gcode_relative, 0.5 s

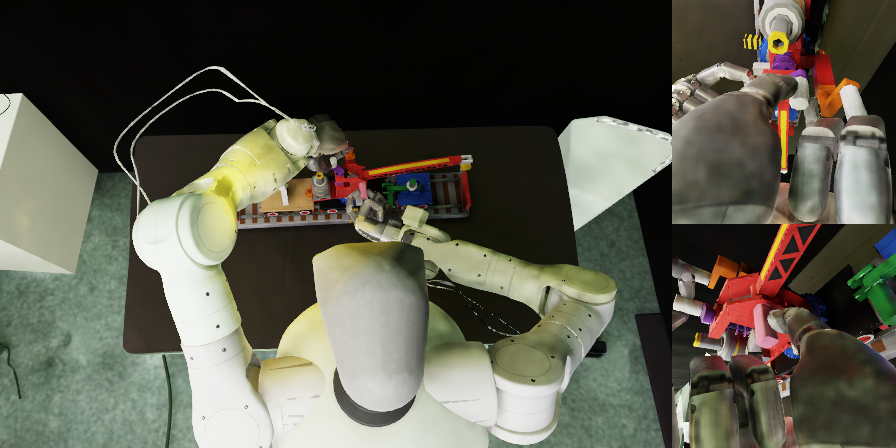R 465 -29 161, 98 13 -17, 10 -98 -17, 13, tips -29 -86 195, -26 -104 195, -15 -76 99, 4 -80 92, 22 -87 79. L 521 39 223, 0 0 -100, 73 -69 0, 15, tips -31 92 191, -30 114 191, -12 79 97, 5 80 91, 24 86 80. Camera 3 52 1301, 32 -1 -95, -7 -100 -1

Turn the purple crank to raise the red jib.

T1 G91 G1 X0.3 Y-0.3 Z0.2 A0.0 B0.0 C0.0 S1.6
T2 G91 G1 X-0.9 Y0.8 Z0.5 A0.3 B-0.2 C0.2 S1.2
